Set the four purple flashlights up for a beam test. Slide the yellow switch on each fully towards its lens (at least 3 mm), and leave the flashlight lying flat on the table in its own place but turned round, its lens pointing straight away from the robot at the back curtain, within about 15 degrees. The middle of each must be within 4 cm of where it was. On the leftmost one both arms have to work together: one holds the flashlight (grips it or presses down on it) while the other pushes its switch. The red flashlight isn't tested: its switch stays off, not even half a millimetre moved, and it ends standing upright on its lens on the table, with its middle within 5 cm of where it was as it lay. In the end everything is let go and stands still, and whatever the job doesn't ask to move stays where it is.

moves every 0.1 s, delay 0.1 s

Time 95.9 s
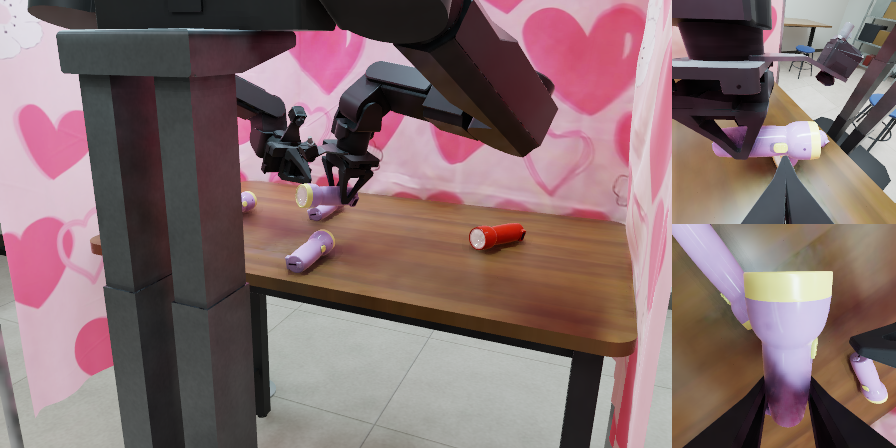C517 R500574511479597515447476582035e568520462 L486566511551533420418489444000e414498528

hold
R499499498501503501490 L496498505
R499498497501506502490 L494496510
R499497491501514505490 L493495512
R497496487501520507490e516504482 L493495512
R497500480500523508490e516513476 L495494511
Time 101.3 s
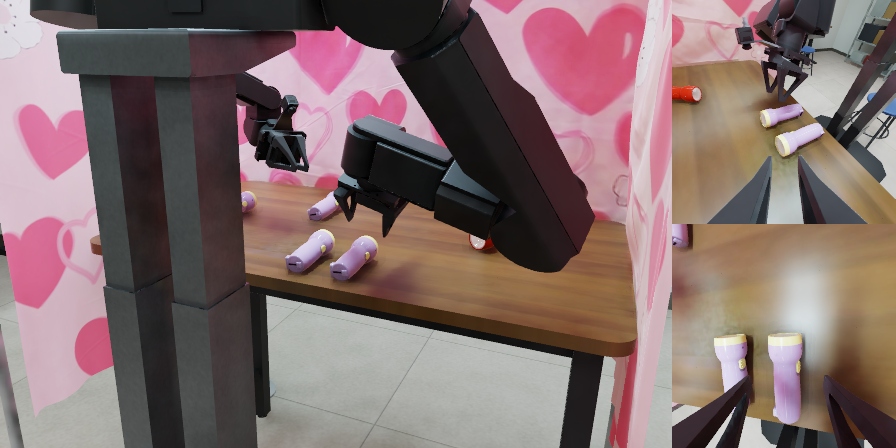C517 R516577485497588547585527455066e570551426 L482562519551533421418489443027e415493528

R548496523511515493505 L499500500500500500514
R552503523507517494505 L500500500500500501509
R556506525504517493505e492512481 L500500500500500500514
R557508524502517494500e489513486 L500500500500500500509
R554513523498516496500 L499501500500500500514
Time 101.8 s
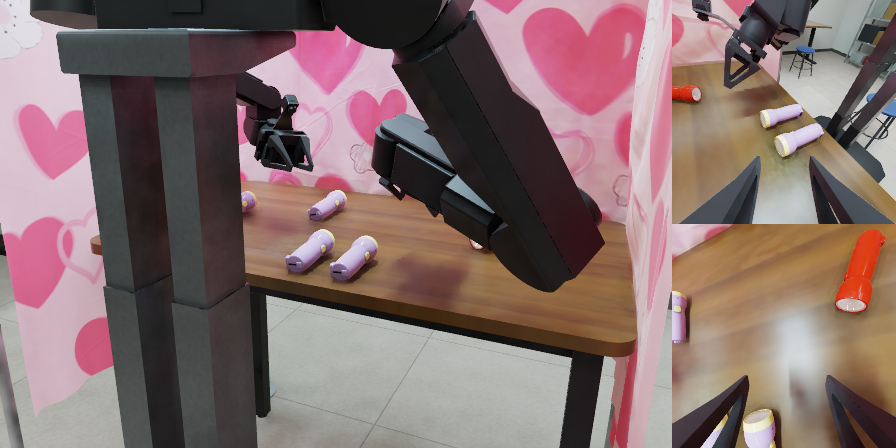C517 R542574499522578559575526439071e570554419 L482561519551533421418489443048e415493528

R553512525497515496500 L499501500500500500509
R558509525494515495500e499496514 L499501500500500501513
R559505526493514495500e501492521 L499501500500500501509
R553508520489512497500 L500500500500500500506
R550510513486510498500
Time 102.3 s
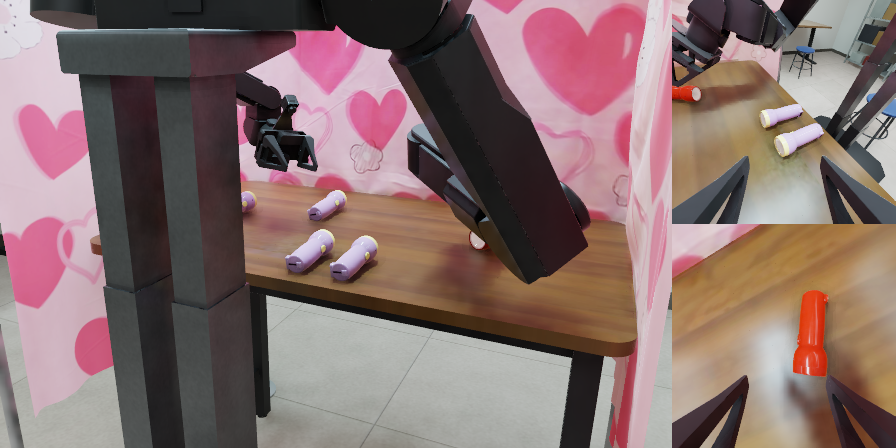C517 R564578509537581546563515423071e569553423 L482561519551533420418489443065e415493528

R540505508488507498500
R529506500489504499500
R516506496493502500500
R509503496497501499500
R503502498
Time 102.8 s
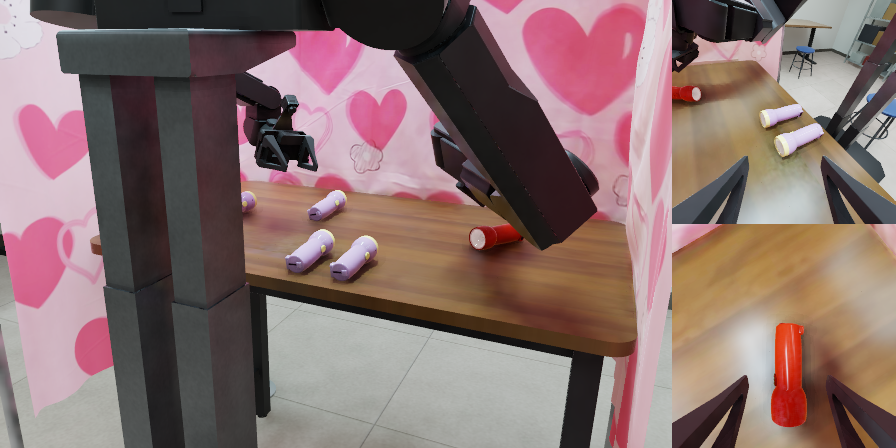C517 R577580512541586530557502418071e574545431 L482561519551533420418489443065e415493528

R503501498
R503501498
R503501498
R503501498
R502501498
hold
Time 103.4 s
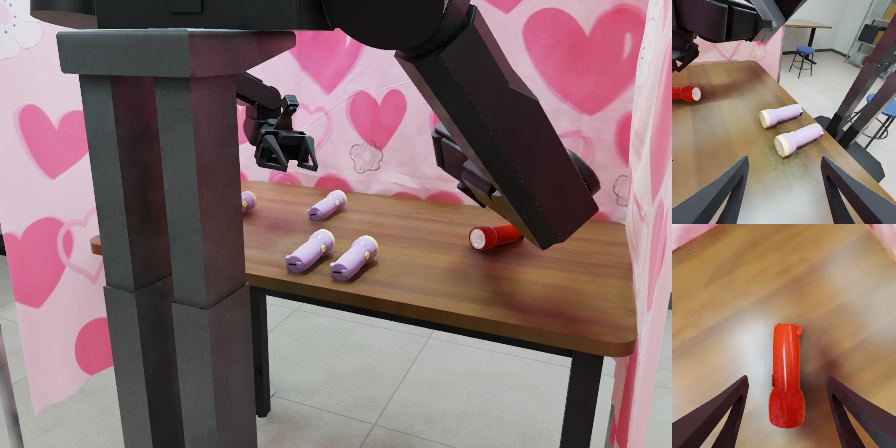C517 R577580512541586530557501418071e574545431 L482561519551533420418489443065e415493528

hold
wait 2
R502504503497500504500
R505506506494500508500
R512512510493501508500
R515515514495501508500
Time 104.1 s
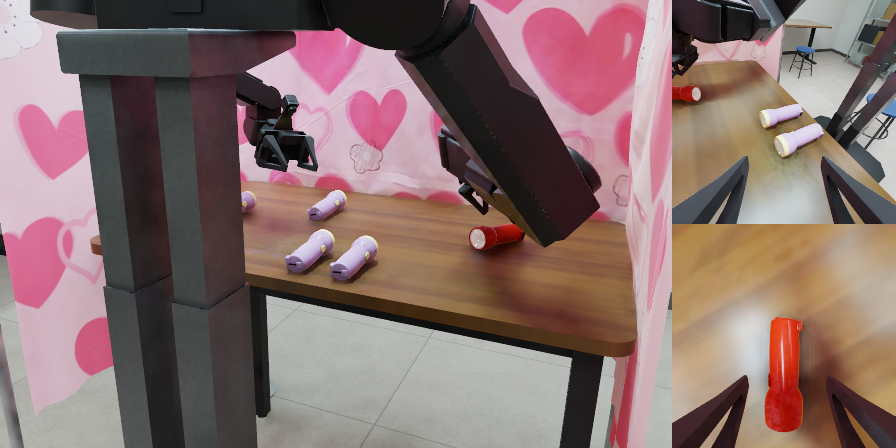C517 R579584513533591523558500419071e575544432 L482561519551533420418489443065e415493528

R512521511495501507500e498495512
R507523509496501505500e497496511
R508515508
R502514506499501502500
R497511505
